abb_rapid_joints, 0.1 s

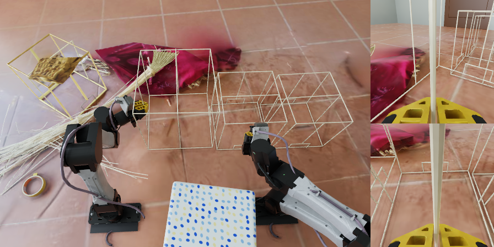R joints 39 36 20 -13 36 17, 249 -234 158, 91 -1 -41, -1 -100 1, 3. L joints 3 109 38 74 62 -4, 402 186 161, 52 -85 2, -85 -52 3, 3. Camera -138 42 948, 49 -2 -87, -4 -100 0
T_ROB_R: MoveAbsJ [38.6,36.3,19.8,-13.4,35.8,17.2], vmax, fine, tool0;
T_ROB_R: g_MoveTo 3.3;
T_ROB_L: MoveAbsJ [3.2,109.0,38.0,73.8,62.1,-4.5], vmax, fine, tool0;
T_ROB_L: g_MoveTo 2.9;

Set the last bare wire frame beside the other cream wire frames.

T_ROB_R: g_MoveTo 0.0;
T_ROB_L: MoveAbsJ [3.0,110.1,37.8,74.1,61.9,-5.1], vmax, fine, tool0;
T_ROB_L: g_MoveTo 0.0;
